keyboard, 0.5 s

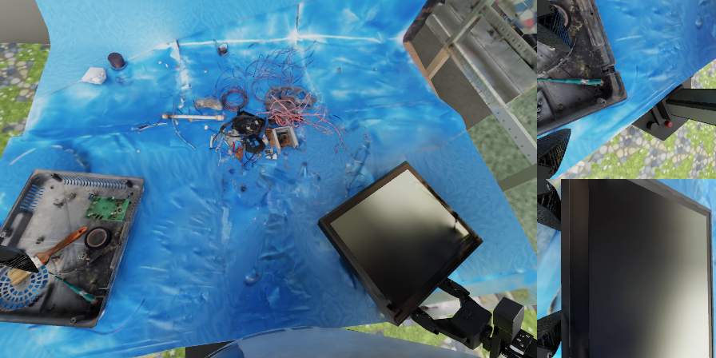R 469 666 -13, -38 73 57, 84 0 55, 92. L -437 543 -30, 48 85 -21, -41 0 -91, 92. Camera 679, 8 91 41, 100 -9 0

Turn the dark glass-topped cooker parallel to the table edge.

R> a24 w3 e3 L> x1
